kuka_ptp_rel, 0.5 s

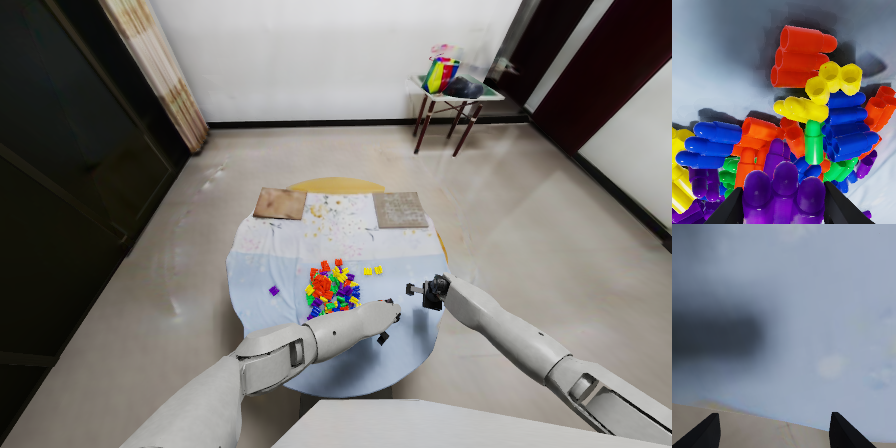R joints -11 -41 45 76 28 -35 50, 449 -334 121, 7 -6 -100, 96 -25 8, 52. L joints 28 7 -84 -59 -69 18 82, 372 -34 100, 6 42 -90, -63 72 29, 37. Torso joints -37. Base. Camera 160 58 1059, 60 0 -80, 0 -100 0

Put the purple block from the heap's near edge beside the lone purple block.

R: PTP_REL {A1 0.18, A2 1.06, A3 4.04, A4 3.05, A5 2.08, A6 1.79, A7 1.40}
R: GRIP(53.6)
L: PTP_REL {A1 0.34, A2 9.19, A3 1.85, A4 -5.71, A5 1.44, A6 -3.58, A7 -4.71}
L: GRIP(32.1)
SET_base({forward 0.1, left -0.3, turn_left -0.05})
